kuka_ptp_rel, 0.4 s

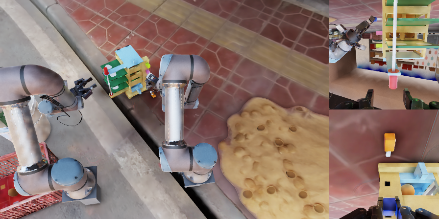R joints 84 -35 116 -216 -67 -21, 674 -128 259, 69 33 -65, -43 90 0, 21. L joints 94 -47 119 -104 -207 152, 569 232 427, 43 -87 25, 90 45 0, 52. Camera -335 -2 1546, 51 -13 -85, -14 -99 6

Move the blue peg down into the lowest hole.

R: PTP_REL {A1 -0.45, A2 6.26, A3 -1.78, A4 -4.32, A5 0.33, A6 -0.36}
R: GRIP(0.0)
L: GRIP(52.2)
